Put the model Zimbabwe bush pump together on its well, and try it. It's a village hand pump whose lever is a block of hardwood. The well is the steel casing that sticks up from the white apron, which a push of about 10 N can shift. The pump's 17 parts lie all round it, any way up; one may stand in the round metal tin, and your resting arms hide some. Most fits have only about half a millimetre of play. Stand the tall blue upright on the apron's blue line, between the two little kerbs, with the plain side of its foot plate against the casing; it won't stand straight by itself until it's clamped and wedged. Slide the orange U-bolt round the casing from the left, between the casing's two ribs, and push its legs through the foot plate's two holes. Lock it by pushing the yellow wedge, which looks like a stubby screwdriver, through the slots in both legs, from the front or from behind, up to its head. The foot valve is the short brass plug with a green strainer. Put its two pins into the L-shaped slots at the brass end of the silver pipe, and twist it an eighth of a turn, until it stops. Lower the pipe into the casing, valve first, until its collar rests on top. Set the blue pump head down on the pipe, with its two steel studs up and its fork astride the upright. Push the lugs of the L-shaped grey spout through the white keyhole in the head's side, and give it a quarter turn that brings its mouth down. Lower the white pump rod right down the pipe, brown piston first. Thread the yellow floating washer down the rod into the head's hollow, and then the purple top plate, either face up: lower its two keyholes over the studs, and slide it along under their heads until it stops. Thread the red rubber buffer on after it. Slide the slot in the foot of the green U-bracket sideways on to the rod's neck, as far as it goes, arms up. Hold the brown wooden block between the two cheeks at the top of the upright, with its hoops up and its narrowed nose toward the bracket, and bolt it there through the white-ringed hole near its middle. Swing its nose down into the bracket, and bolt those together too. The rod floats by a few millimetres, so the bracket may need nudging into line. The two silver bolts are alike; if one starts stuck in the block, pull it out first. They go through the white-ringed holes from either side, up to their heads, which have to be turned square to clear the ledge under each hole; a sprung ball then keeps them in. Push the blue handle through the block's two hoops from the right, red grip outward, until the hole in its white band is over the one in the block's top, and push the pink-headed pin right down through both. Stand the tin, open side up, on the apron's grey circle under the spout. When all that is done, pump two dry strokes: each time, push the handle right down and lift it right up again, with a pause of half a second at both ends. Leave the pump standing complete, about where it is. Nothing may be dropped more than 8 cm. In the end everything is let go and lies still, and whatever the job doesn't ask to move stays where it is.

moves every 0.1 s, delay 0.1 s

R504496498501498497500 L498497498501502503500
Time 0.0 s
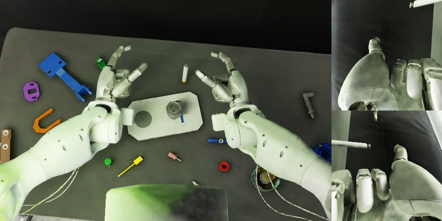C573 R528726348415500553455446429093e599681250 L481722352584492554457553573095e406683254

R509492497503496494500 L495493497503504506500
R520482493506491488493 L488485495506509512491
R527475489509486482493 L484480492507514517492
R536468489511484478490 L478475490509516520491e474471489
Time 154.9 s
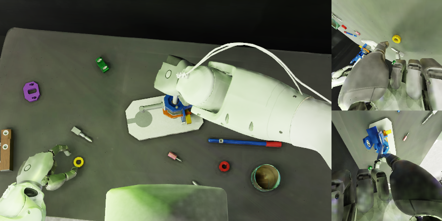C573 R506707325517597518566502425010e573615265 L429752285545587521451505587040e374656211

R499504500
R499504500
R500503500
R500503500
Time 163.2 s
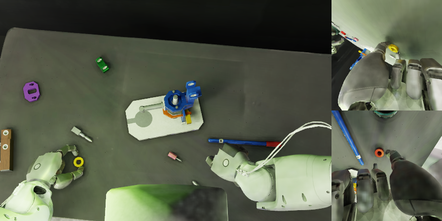C573 R543751282520597516564500423044e595632261 L432762287546587519456504590038e376666214

hold
hold
L500501500500500500463
L500501500500500500463
L501500500500500500476
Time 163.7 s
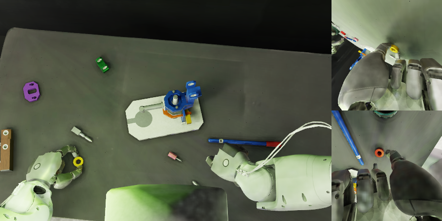C573 R543751282520597516564500423044e595632261 L432762287546587519456504590027e376665214

L501500500500500500476
L500500499500500500476
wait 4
L500492500
L500484500
L506476505500501498490
L513470509500502497490
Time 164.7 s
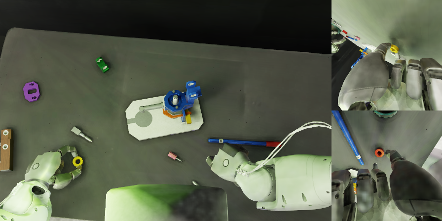C573 R543751282520597516564500423044e595632261 L433757287547586519456504590027e376663213

L524463515500505495490
L532459520499507493490
L538458523500510492490
L541459524500512492490
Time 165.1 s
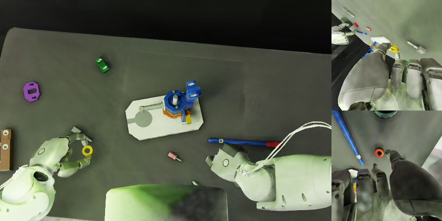C573 R543751282520597516564500423044e595632261 L445741293555582513465509593027e375660214

L543462525500513494490
L545464526501515495490
L547468527501517496490
L550470528501518498490
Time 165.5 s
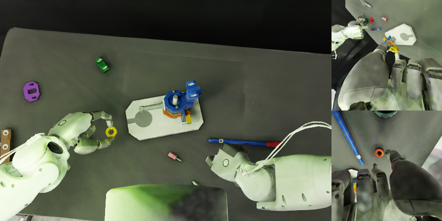C573 R543751282520597516564500423044e595632261 L464726303563577500487511598027e379667223

L552475529502519501490
L553479530503520503490
L553485529504519505490
L552491527504518507490
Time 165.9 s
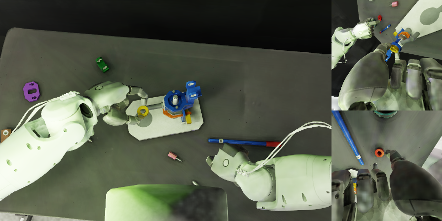C573 R543751282520597516564500423044e595632261 L486716315558580484515509599027e391676242

L543496522504514508490e536497543
L534500517504510507490e531493533
L522500511502506505490
L514501507501504503490
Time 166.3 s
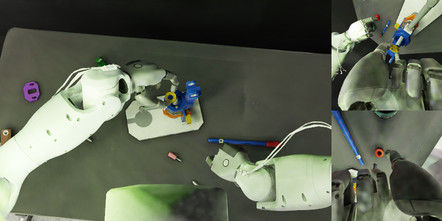C573 R543751282520597516564500423044e595632261 L503716324546586479532506595027e406677258

L506501504
L502499500
hold
hold
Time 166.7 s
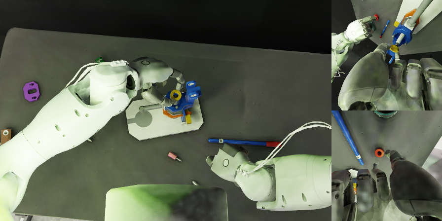C573 R543751282520597516564500423044e595632261 L505716325543588479534506594027e409676260

L500501500
L500502500
L500503500
L500503500
L500502499
L500502500
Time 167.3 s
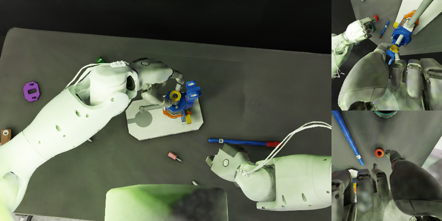C573 R543751282520597516564500423044e595632261 L505717325543588479534506594027e409677260

L500503500
L500503500501500499490
hold
L500502500
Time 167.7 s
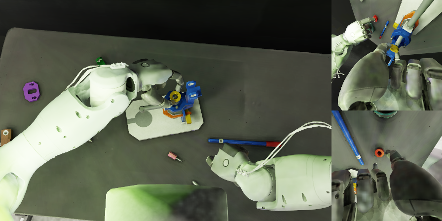C573 R543751282520597516564500423044e595632261 L505718325544587479534505594027e409677260

L501503500
L501503500
L501502500
L500503500
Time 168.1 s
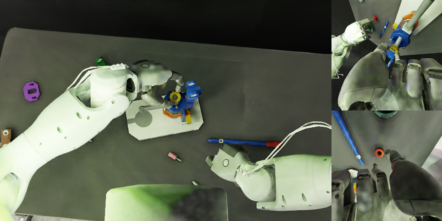C573 R543751282520597516564500423044e595632261 L505720325544587479534505594027e409677260

L500503500
L500503500
L501503500
L501503500
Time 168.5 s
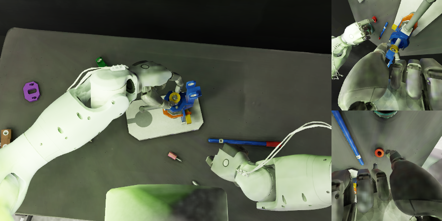C573 R543751282520597516564500423044e595632261 L505721325544587479534505594027e409678260

L501503500
L501503500
L500503500
L500503500
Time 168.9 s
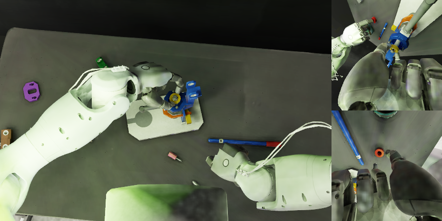C573 R543751282520597516564500423044e595632261 L505722325544587479534505594027e410678260

L501502500
L501502500
L500503500
L500503500
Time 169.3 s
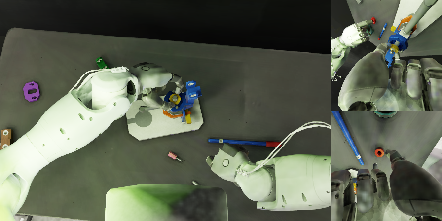C573 R543751282520597516564500423044e595632261 L505724325544587479534505594027e410679259

L501503500
L501503500
hold
hold
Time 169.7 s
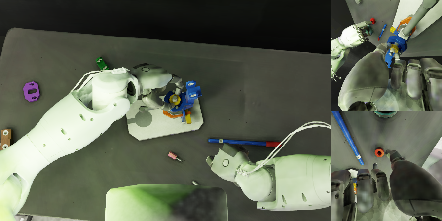C573 R543751282520597516564500423044e595632261 L505725325544587479534505594027e410679259

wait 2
L500500500500500500515
L500500500500500500515
L500500500500500500512
hold
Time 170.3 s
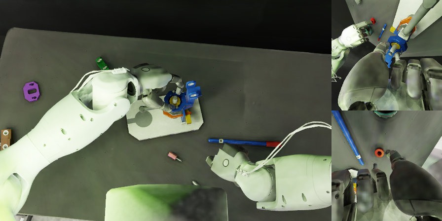C573 R543751282520597516564500423044e595632261 L505725325544587479534505594035e410679259

hold
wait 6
L497494501
L494487503
L489483505
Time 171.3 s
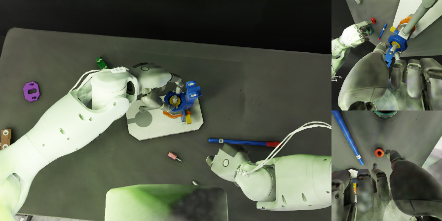C573 R543751282520597516564500423044e595632261 L504723325544587479535505594036e409678259

L486481505
L478491504498497501500
L472502503497496501500
L459511504497494501508
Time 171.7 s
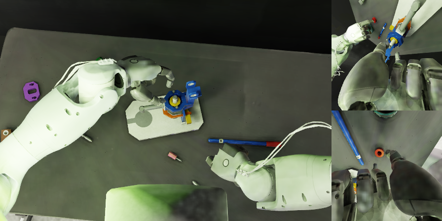C573 R543751282520597516564500423044e595632261 L497718327544587479532506594036e405676258

L448515505497492502508
L444517506497491502510
L443517506497491502507
L443517505497491502509
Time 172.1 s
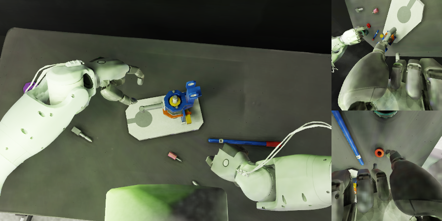C573 R543751282520597516564500423044e595632261 L475725330544588480521511597047e397674251

L443516505498491503507
L443516505499491503510e487490488
L443517506499491503508e489491490
L443516506500491504509
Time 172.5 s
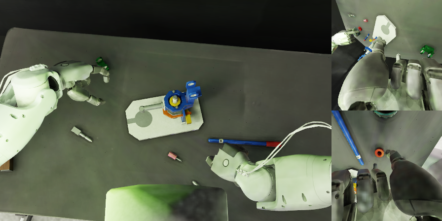C573 R543751282520597516564500423044e595632261 L450732334543589484507515599059e391671245

L444517505501491504507
L443517505501491504510
L443516505501491505507
L444516505502491505507
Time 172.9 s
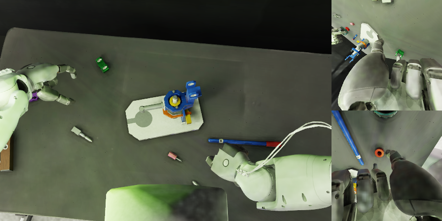C573 R543751282520597516564500423044e595632261 L425739337539592491492513599070e388670242

L445517505502492505505
L446517505502493506500
L449516505503493506500
L459513504502494505500
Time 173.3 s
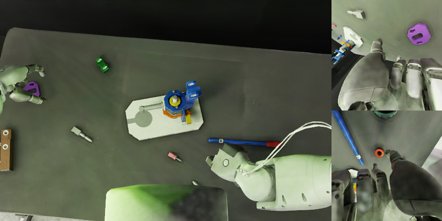C573 R543751282520597516564500423044e595632261 L401747340531595499479508597075e389672242

L468510503502496504500
L479506503502497502500
L488504501501498501500
L495502501
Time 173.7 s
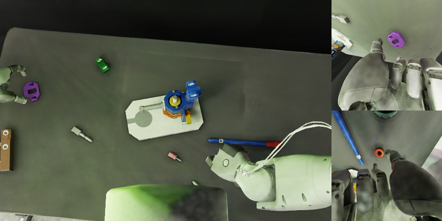C573 R543751282520597516564500423044e595632261 L388751342526596503473504596075e391673245

hold
hold
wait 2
L501505500
L501511500
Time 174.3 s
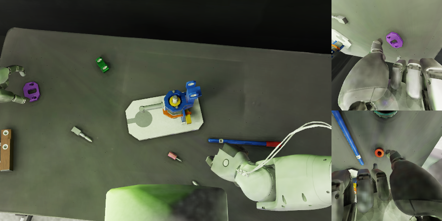C573 R543751282520597516564500423044e595632261 L387751342526596504472504596075e392674245

L502517500
L503520500
L504516500499500500495
L503510500499500501495
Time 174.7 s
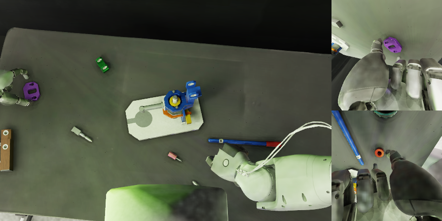C573 R543751282520597516564500423044e595632261 L388758342526596504472504596075e396677248

L501505500
hold
hold
hold
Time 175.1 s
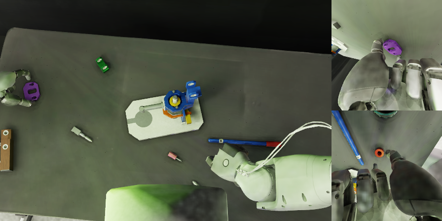C573 R543751282520597516564500423044e595632261 L388760342525597503472504596073e397678249

L501501500
L501502500
L500503500
L500503500500500499500
L501503500
L501502500
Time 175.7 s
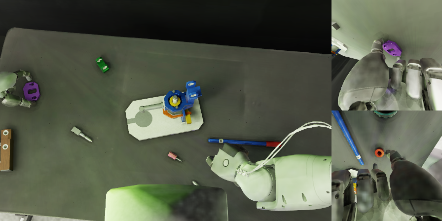C573 R543751282520597516564500423044e595632261 L388761342526597503472504596073e398679250

L501502500
hold
L501501500
L500500500
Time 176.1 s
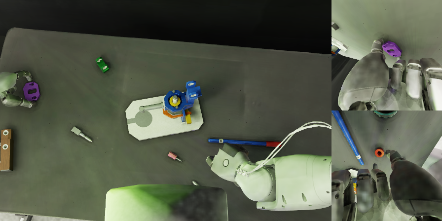C573 R543751282520597516564500423044e595632261 L388762342526597503472504596073e399679250

hold
hold
hold
L500500500500500500460
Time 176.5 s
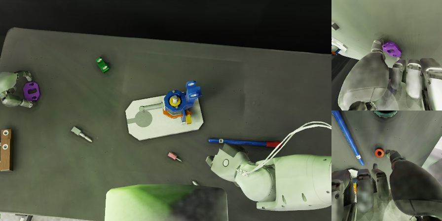C573 R543751282520597516564500423044e595632261 L388762342526597503472504596073e399679250

L500500500500500500460
L500501499500500500460
L500501499500500500460
L500500500500500500460
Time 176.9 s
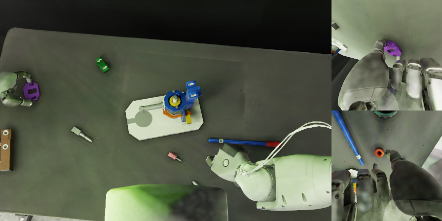C573 R543751282520597516564500423044e595632261 L388762343526596504472504596060e399679250

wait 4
L500493500
L500486500
L496474500
L494465500
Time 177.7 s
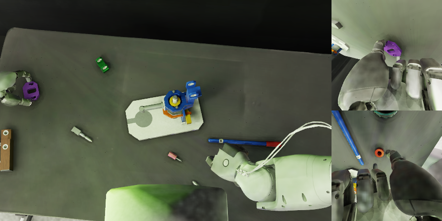C573 R543751282520597516564500423044e595632261 L389758342526596503473505596060e395677247

L500458498501500501490
L508455497501501501490
L518454495
L529453494501501500490
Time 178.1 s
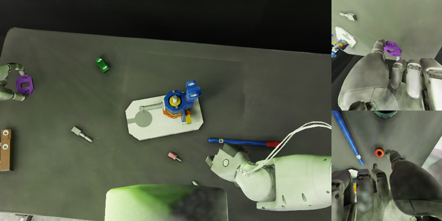C573 R543751282520597516564500423044e595632261 L392740341525597503474504597060e386668239

L537459493501502500490
L543465494
L548472494501501501490
L551477494
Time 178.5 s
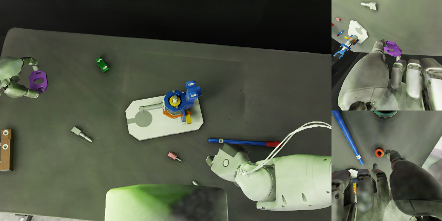C573 R543751282520597516564500423044e595632261 L413723336525597503477503597060e381663233

L553482494501501500490
L554485494
L556488495501501500490
L557490495
